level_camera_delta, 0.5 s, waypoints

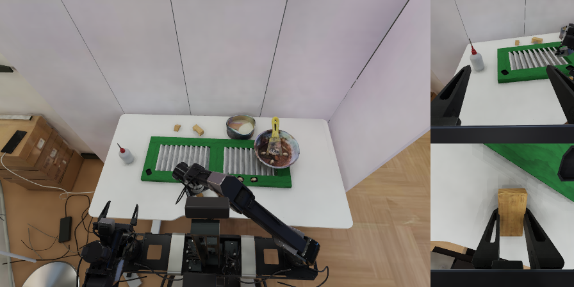R -103 1037 379, -4 99 9, 89 -1 45, 29. L -351 819 249, 8 5 100, 99 10 -9, 98. Camera 1054, -2 85 53, 100 2 0

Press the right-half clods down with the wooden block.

R500503500500499500516 L503490506497501502488
